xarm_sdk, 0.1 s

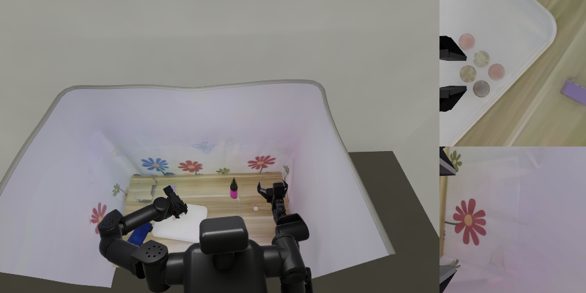R 402 -271 305, 95 -2 -30, -1 -100 4, 107. L 354 231 26, 0 -1 -100, 51 -86 1, 36. Camera -113 5 1388, 57 -2 -82, -6 -100 -2
right.set_servo_cartesian([402.0, -270.6, 304.9, 171.6, -72.4, 7.5])
right.set_gripper_position(850)
left.set_servo_cartesian([353.6, 230.8, 26.3, 179.6, 0.1, 30.4])
left.set_gripper_position(286)

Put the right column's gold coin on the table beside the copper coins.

right.set_servo_cartesian([401.9, -270.3, 304.8, 171.6, -72.3, 7.6])
left.set_servo_cartesian([353.3, 230.1, 17.0, 179.6, 0.2, 30.2])
left.set_gripper_position(297)
